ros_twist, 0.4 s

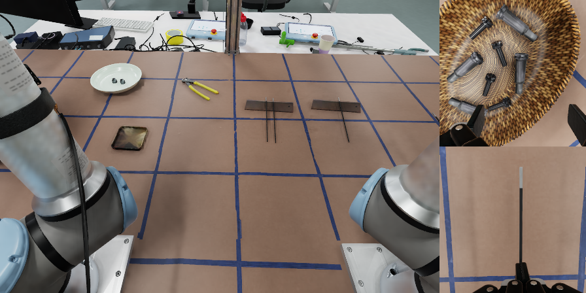R 383 -611 111, 0 0 -100, -1 -100 0, 2. L 475 654 113, 0 0 -100, 67 -74 0, 88. Camera -90 41 591, 65 1 -76, 2 -100 1

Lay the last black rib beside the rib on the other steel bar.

right_twist: {linear: {x: 0.005, y: 0.003, z: 0.000}, angular: {x: 0.00, y: 0.00, z: 0.00}}
right_gripper: {position: 0.000}
left_twist: {linear: {x: 0.000, y: 0.000, z: 0.000}, angular: {x: 0.00, y: 0.00, z: 0.00}}
left_gripper: {position: 0.089}
